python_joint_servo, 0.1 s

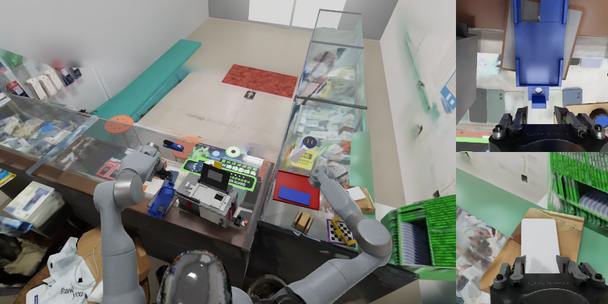R joints -144 -29 90 69 148 4 74, 543 -711 88, 12 -69 -71, -98 -19 2, 45. L joints 126 83 -31 -63 30 -40 -21, 686 224 73, 25 -9 -96, 33 94 0, 41. Camera -105 -49 1154, 67 -5 -74, -6 -100 1
right.servo_j([-2.517, -0.502, 1.574, 1.211, 2.575, 0.073, 1.293])
right.gripper.move(0.045)
left.servo_j([2.201, 1.447, -0.536, -1.097, 0.517, -0.694, -0.366])
left.gripper.move(0.041)

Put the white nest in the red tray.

right.servo_j([-2.515, -0.504, 1.576, 1.215, 2.575, 0.070, 1.291])
left.gripper.move(0.042)
